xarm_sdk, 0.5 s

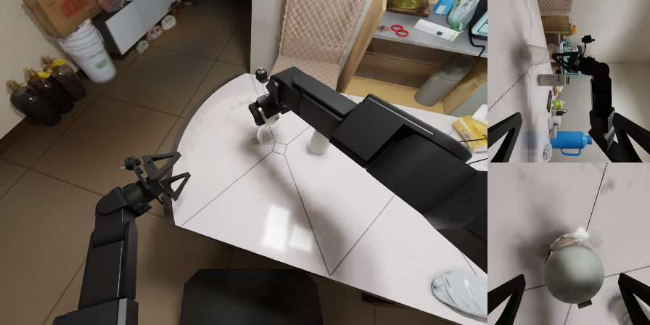R 694 -55 117, 27 10 -96, 49 -87 5, 99. L 483 186 160, 65 -76 0, 0 0 100, 99. Base. Camera 219 26 633, 51 1 -86, 0 -100 -1
right.set_servo_cartesian([694.0, -55.4, 117.1, 177.1, -16.4, 30.5])
right.set_gripper_position(838)
left.set_servo_cartesian([483.4, 186.4, 160.0, 90.0, 0.2, 40.7])
left.set_gripper_position(841)
base.move(0.0, 0.0, 0.0)

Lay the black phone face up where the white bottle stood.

right.set_servo_cartesian([642.4, -86.8, 171.9, 177.1, -16.0, 17.5])
right.set_gripper_position(850)
left.set_servo_cartesian([483.4, 186.1, 160.0, 90.0, 0.2, 40.7])
left.set_gripper_position(850)
